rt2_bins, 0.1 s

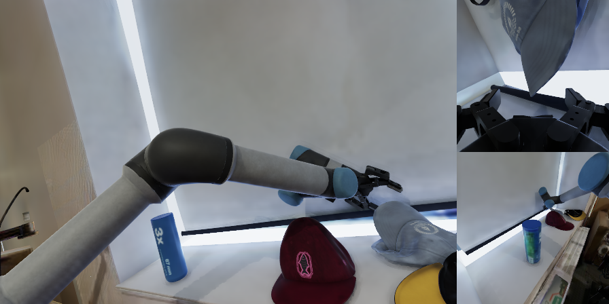R 845 -374 107, 18 -73 -66, 26 68 -68, 85. Camera 57 -464 338, 79 61 4, 60 -76 -26

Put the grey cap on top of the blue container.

0 128 128 128 128 128 128 120
